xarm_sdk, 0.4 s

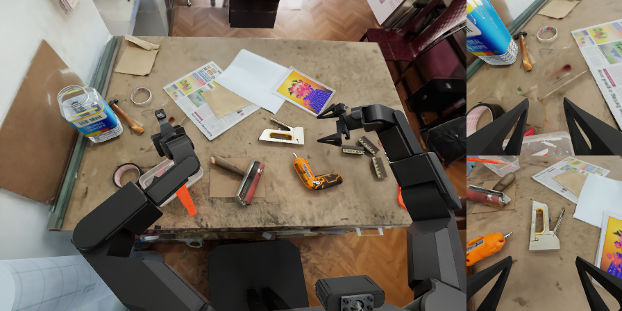R 669 -186 91, 16 75 -64, 98 -20 0, 99. L 663 377 103, 62 43 -65, 47 -87 -13, 53. Base. Camera 292 190 765, 39 -6 -92, -7 -100 4
right.set_servo_cartesian([668.6, -186.4, 90.6, 179.8, -50.3, 78.4])
right.set_gripper_position(838)
left.set_servo_cartesian([662.5, 377.4, 102.7, -168.5, -48.4, 19.7])
left.set_gripper_position(447)
base.move(0.0, 0.0, 0.0)

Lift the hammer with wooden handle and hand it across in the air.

right.set_servo_cartesian([668.6, -186.3, 90.5, 179.9, -50.3, 78.4])
right.set_gripper_position(850)
left.set_servo_cartesian([692.3, 429.2, 102.9, -172.9, -51.3, 32.1])
left.set_gripper_position(393)
